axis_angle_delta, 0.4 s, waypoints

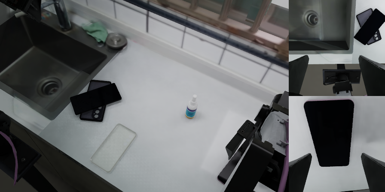R 324 -321 42, 15 -5 -99, -19 -98 2, 86. L 270 352 315, 49 0 -87, 0 -100 0, 87. Camera -59 -235 769, 48 31 -82, 55 -84 0

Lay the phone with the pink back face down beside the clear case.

right position: 0.5 0.5 0.3; rotation: 0.73 -0.50 0.46 2.1; gripper: 8.7
left position: 0.0 0.0 0.0
